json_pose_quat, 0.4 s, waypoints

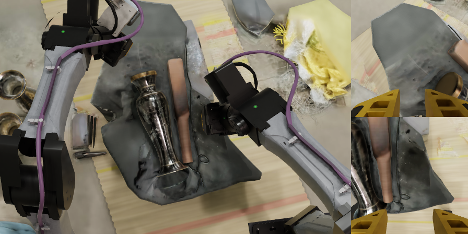R 264 -106 418, 20 15 -97, 2 -99 -15, 40. L 472 94 430, 36 -37 -86, -71 -71 1, 20. Camera 53 21 1357, 24 -3 -97, -12 -99 0
{"right": {"position": [0.264, -0.106, 0.418], "rotation": [0.074, -0.992, -0.003, -0.102], "gripper": 0.040}, "left": {"position": [0.472, 0.094, 0.430], "rotation": [0.104, 0.891, -0.370, 0.244], "gripper": 0.020}}

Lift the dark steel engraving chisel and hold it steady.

{"right": {"position": [0.265, -0.111, 0.435], "rotation": [0.073, -0.990, -0.009, -0.117], "gripper": 0.041}, "left": {"position": [0.471, 0.096, 0.448], "rotation": [0.114, 0.886, -0.367, 0.260]}}
